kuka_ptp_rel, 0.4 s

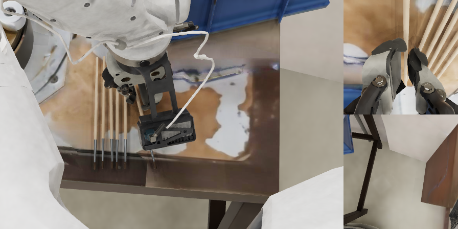R joints -67 -41 79 -135 -50 30 75, 455 -237 298, 81 13 -57, 17 -99 1, 120. L joints -20 -60 57 -97 101 -35 11, 370 228 27, 0 -1 -100, -32 95 -1, 3. Camera -16 200 845, 40 -3 -92, 7 -100 6

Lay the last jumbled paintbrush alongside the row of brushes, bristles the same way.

L: PTP_REL {A1 -1.02, A2 -2.57, A3 3.87, A4 1.47, A5 11.03, A6 7.18, A7 6.75}
L: GRIP(0.0)
